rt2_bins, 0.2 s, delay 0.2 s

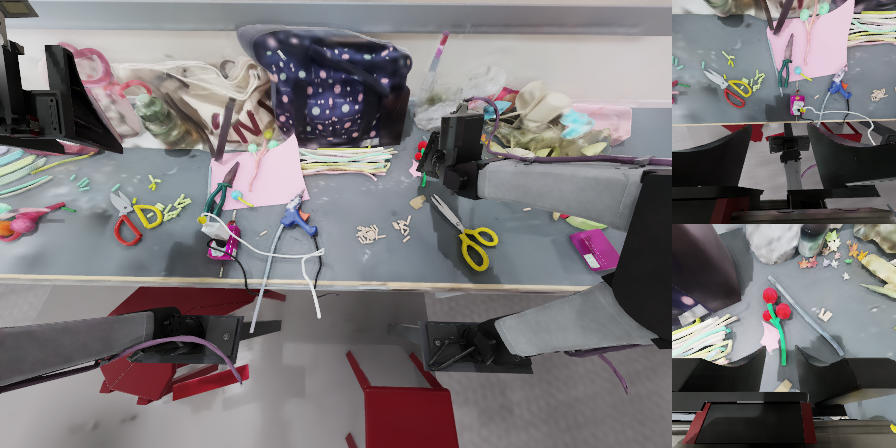R 447 -272 68, 79 -22 -57, -29 -95 -5, 45. L 270 363 318, 49 -1 -87, 1 -100 1, 87. Camera 46 -14 549, 40 2 -92, 2 -100 -1

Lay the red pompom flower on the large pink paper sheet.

0 127 128 113 126 137 129 173 128 128 128 128 128 128 0
